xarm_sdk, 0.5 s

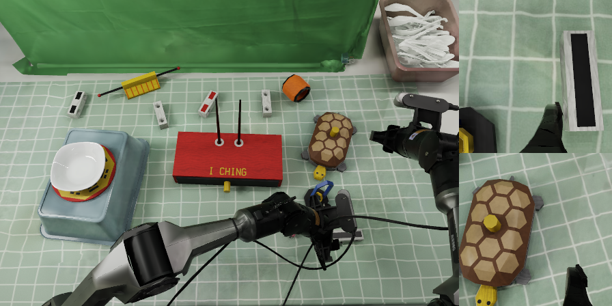R 371 -373 203, 56 -11 -82, -19 -98 0, 38. L 203 -257 58, 4 -63 -77, -100 -8 1, 50. Camera 6 -30 848, 45 2 -89, 2 -100 -2
right.set_servo_cartesian([371.0, -372.5, 203.2, 180.0, -34.6, -10.9])
right.set_gripper_position(325)
left.set_servo_cartesian([203.1, -256.7, 57.7, 179.2, -39.3, -84.8])
left.set_gripper_position(423)

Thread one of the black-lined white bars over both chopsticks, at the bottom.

right.set_servo_cartesian([370.9, -372.5, 203.2, 180.0, -34.6, -10.9])
right.set_gripper_position(329)
left.set_servo_cartesian([202.2, -259.2, 56.6, 179.7, -39.7, -85.2])
left.set_gripper_position(433)
